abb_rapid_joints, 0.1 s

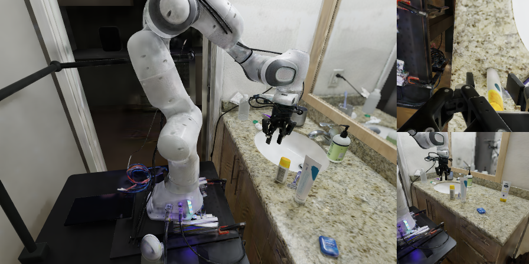R joints -20 -21 32 -146 5 119 94, 375 66 152, -15 -12 -98, 99 2 -15, 46. Camera -47 -583 625, 14 84 -52, 99 -17 0
MoveAbsJ [-20.1,-20.7,32.4,-145.9,5.0,119.3,93.8], vmax, fine, tool0;
g_MoveTo 45.9;

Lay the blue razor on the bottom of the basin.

MoveAbsJ [-26.0,-11.2,36.8,-140.8,-1.7,122.2,112.5], vmax, fine, tool0;
g_MoveTo 46.1;
